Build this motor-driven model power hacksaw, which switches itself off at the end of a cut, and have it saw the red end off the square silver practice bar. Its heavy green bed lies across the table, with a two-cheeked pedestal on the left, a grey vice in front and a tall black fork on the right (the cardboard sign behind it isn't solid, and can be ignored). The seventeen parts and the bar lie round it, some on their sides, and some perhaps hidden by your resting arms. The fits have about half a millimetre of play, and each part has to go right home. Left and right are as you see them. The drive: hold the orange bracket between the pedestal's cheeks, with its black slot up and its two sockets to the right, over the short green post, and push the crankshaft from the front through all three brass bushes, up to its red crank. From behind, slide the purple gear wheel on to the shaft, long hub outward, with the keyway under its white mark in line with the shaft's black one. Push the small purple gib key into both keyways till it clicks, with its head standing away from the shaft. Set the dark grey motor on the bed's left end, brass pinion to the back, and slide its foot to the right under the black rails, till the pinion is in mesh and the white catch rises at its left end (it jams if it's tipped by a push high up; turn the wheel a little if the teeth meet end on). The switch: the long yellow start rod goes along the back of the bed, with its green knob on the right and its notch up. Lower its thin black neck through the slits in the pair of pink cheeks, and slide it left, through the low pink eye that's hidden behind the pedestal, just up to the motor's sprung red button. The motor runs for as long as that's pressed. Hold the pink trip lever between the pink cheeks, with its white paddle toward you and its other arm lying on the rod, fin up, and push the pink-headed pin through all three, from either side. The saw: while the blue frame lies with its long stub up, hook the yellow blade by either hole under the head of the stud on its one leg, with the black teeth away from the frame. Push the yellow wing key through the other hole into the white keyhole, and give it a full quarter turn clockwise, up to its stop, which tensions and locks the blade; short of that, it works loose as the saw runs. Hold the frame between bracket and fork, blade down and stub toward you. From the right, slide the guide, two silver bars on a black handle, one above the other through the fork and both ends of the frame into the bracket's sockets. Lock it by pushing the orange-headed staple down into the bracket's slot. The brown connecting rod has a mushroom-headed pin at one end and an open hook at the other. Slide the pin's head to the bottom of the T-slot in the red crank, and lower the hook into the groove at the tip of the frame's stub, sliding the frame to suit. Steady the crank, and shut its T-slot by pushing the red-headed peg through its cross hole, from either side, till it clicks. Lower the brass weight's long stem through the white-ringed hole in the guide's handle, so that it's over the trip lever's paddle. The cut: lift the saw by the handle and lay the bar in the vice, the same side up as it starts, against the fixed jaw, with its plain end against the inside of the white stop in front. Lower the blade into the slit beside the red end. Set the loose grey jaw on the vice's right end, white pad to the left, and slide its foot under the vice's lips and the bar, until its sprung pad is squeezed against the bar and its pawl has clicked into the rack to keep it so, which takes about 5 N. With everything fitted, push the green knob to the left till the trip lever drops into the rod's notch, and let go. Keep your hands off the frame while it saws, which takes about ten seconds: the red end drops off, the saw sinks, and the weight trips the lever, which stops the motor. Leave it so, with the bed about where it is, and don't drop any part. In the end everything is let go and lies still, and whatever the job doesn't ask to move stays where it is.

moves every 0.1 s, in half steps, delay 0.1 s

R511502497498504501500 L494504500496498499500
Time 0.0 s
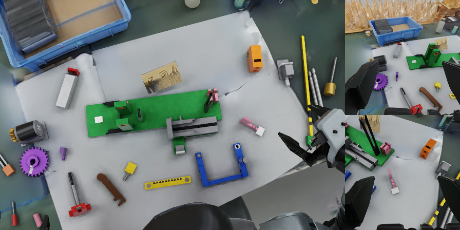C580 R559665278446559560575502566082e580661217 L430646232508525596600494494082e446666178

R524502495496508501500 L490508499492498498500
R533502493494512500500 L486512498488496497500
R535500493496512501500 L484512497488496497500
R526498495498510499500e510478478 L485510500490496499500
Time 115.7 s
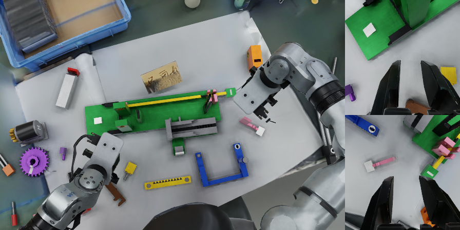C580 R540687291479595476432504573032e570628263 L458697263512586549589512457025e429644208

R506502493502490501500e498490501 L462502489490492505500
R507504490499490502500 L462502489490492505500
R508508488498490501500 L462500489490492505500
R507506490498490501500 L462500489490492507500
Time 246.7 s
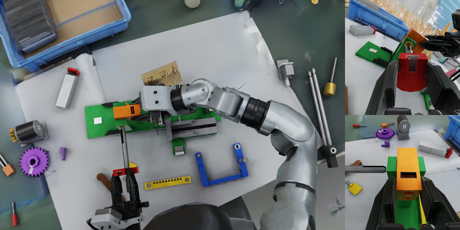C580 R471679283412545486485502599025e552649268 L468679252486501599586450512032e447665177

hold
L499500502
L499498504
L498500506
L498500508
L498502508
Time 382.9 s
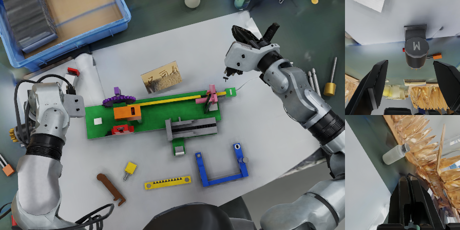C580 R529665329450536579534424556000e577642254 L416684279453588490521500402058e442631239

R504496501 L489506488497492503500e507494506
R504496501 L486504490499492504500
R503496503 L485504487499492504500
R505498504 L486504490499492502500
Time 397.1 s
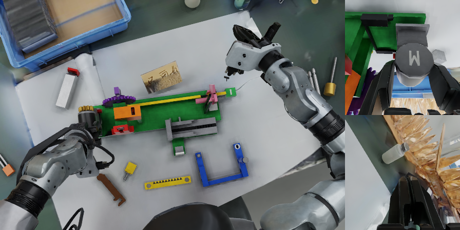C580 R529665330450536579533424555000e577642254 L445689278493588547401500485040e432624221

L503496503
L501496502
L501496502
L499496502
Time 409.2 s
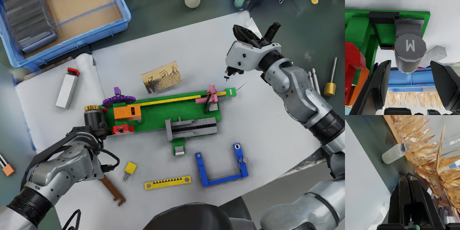C580 R529665330450536579533424555000e577642254 L447686276491585551401499484050e431624218

L512492487
L508502494
L505502497
L504502499
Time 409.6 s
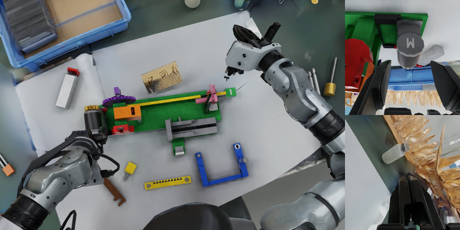C580 R529665330450536579533424555000e577642254 L448683274491586551401499484050e431623215

L506502500
L504502499
L504502499
L504502499
L504502499
L504502499
L504502499
hold
L487480488501496498460
L471460479503492497460
L467446493505484489464
L473446513507478483483
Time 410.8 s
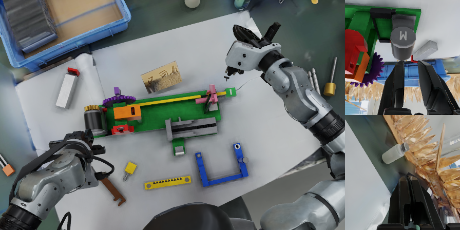C580 R529665330450536579533424555000e577642254 L444677272490585552402501479001e431622212

L481454530505472476500
L486460533504470470500
L493472531503470468500
L498478529504470466500
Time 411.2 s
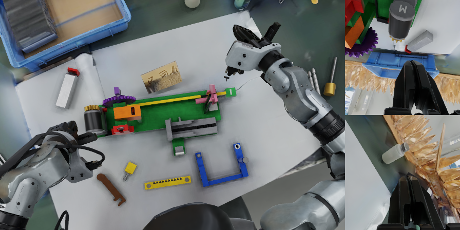C580 R529665330450536579533424555000e577642254 L441671277493584553407514465000e431620211

L499484525502472463500
L498490522500472463500
L499496518498474462500
L499498516496474462500
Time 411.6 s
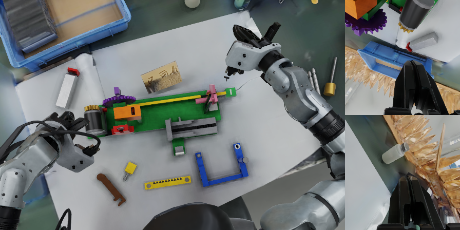C580 R529665330450536579533424555000e577642254 L441668281502585553419533451000e431620213

L496502513496474462500
L495506509496476462500
L494512507494476463500
L494514505494476463500
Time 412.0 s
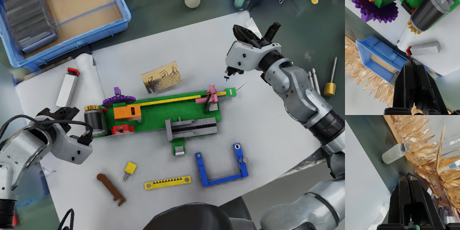C580 R529665330450536579533424555000e577642254 L440669283512584552436547439000e431621215

L494516505493476460500
L493516502493478460500
L492518500495478461500
L494518500495478461500
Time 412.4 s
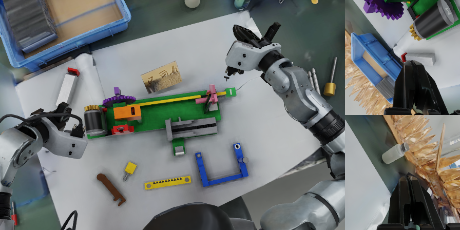C580 R529665330450536579533424555000e577642254 L439673283526582550460557428000e431624217

L492520498494476463500
L490522499494476463500
L491524495494476463500
L491524495494478463500
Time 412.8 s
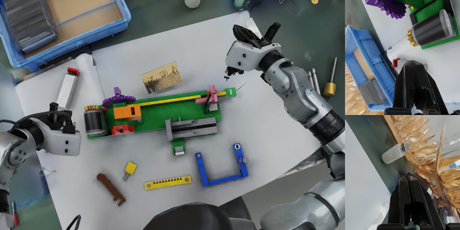C580 R529665330450536579533424555000e577642254 L438678282536578550483559421000e431628218

L494512498497484474500
L494514500498484477500
L493520496497482474500
L491520495496484476500
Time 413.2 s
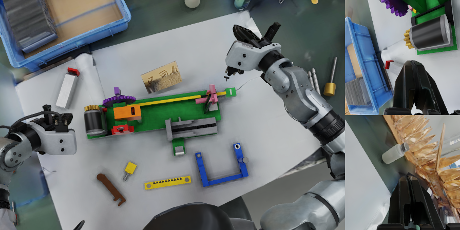C580 R529665330450536579533424555000e577642254 L438682281544574552500557418000e430632219

L492516498496484476500
L493520496496484476500
L493520496496484476500
L492516498498482477500
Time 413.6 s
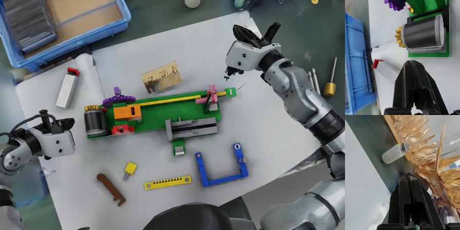C580 R529665330450536579533424555000e577642254 L437687280549570552513553416000e430636220

L494516500500482477500
L494520500500484479500
L493512502500488485500
L493508502501488488500
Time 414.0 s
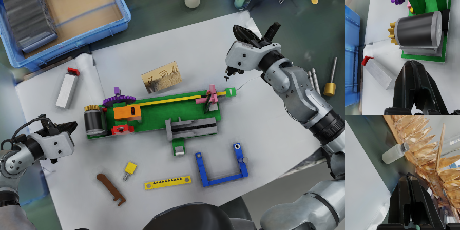C580 R529665330450536579533424555000e577642254 L437691279553564555527549417000e431641220

L495510503499488487500
L498516501498490487500
L495514503499490487500
L491510502501490490500
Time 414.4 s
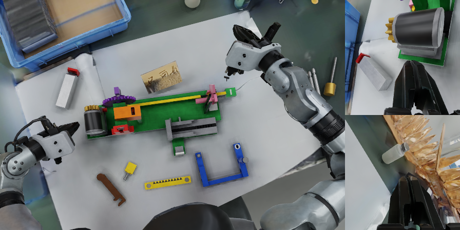C580 R529665330450536579533424555000e577642254 L438694279555561557535545418000e431645221

L491506502500490492500
L493506502502492494500
L497508503499494496500
L497508503
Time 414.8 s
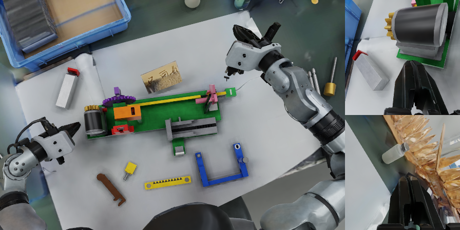C580 R529665330450536579533424555000e577642254 L438696279556558559541543419000e432648221

L496506505501496498500
L495508503
L495508503499494498500
L495506503
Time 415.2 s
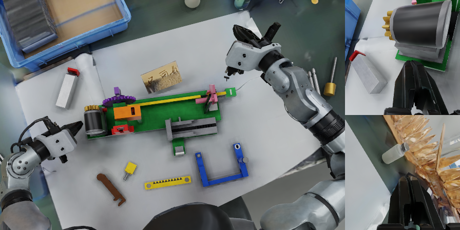C580 R529665330450536579533424555000e577642254 L439697280557557559542542420000e433650222

L495508503499494498500
L493508502
L493508502
L493508502499496498500
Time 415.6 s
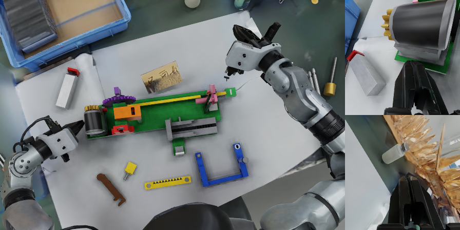C580 R529665330450536579533424555000e577642254 L440699281557556560544541420000e434651222

L496508501
L493504502501494498500
L493504502
L496504501
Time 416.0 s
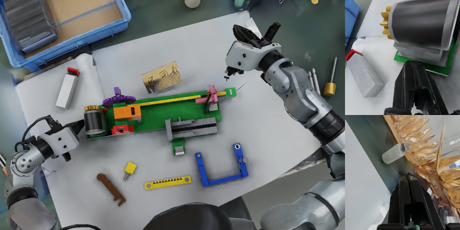C580 R529665330450536579533424555000e577642254 L440700282557556560545540420000e435653223

L494504500
L490502497
L490502497
L492502498
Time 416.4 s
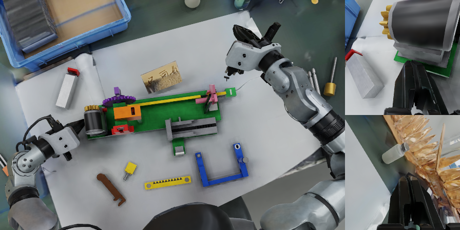C580 R529665330450536579533424555000e577642254 L440700282557555561546540421000e435653223

L494500498
L494500498
L495502496
L492502498
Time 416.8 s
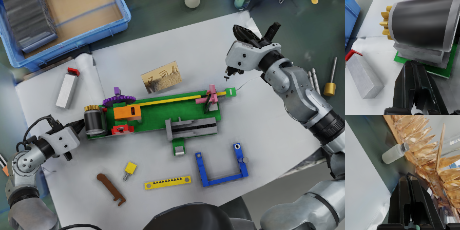C580 R529665330450536579533424555000e577642254 L440700282557555561546540421000e435653223

L492502498
L491502495
L493502496
L493502496
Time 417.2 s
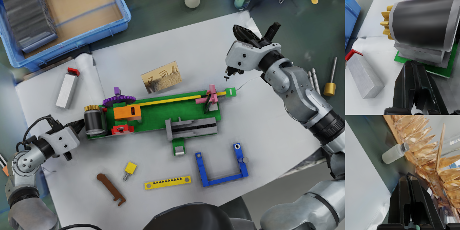C580 R529665330450536579533424555000e577642254 L440700282557555561546540421000e435653223

L493502496
L492502498
L491502495
L490502497
L493502496
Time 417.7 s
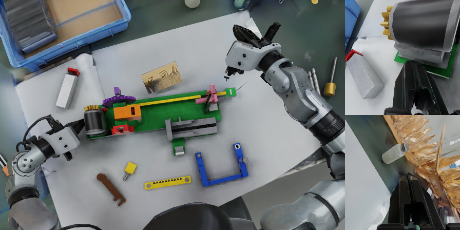C580 R529665330450536579533424555000e577642254 L440700282557555561546540421000e435653223

L492502498
L492502498
L492502498
L492502498
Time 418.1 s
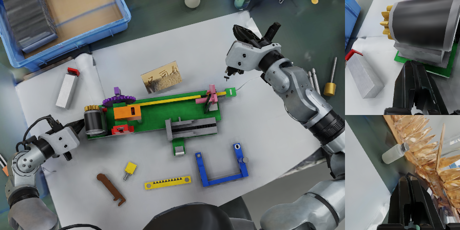C580 R529665330450536579533424555000e577642254 L440700282557555561546540421000e435653223

L493502496
L493502496
L493502496
L493502496
L493502496
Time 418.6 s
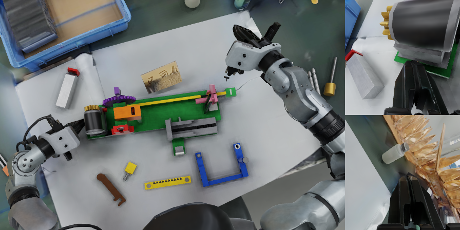C580 R529665330450536579533424555000e577642254 L440700282557555561546540421000e435653223

L489502495498496501500
L485504494495496503500
L485504494
L489502495
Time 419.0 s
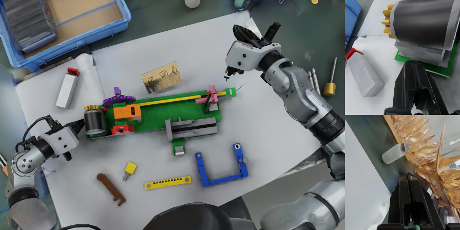C580 R529665330450536579533424555000e577642254 L440700282557555561547540421000e435653223

L490500497
L494500498
L498502499500500500500
L499502498
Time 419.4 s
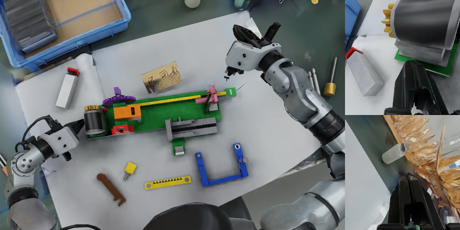C580 R529665330450536579533424555000e577642254 L440700282557556561547539421000e435653223

L494500498
L492498498
L492498500
L492500498
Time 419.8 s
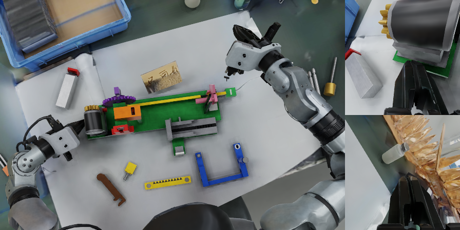C580 R529665330450536579533424555000e577642254 L440700282557556560546539420000e435653223

L492500500
L494500498
L492500498
L492500498
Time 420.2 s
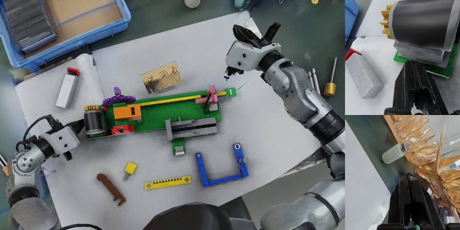C580 R529665330450536579533424555000e577642254 L440700282557555561546539420000e435653223

L492500498
L492500498
L495500496
L492500498
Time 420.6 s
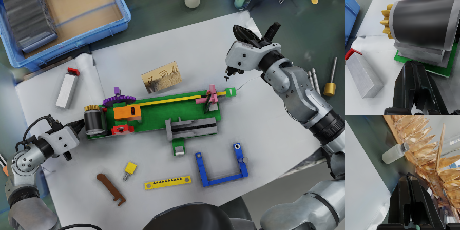C580 R529665330450536579533424555000e577642254 L440700282557555561546539421000e435653223

L495502496
L492502498
L492502498
L492502498
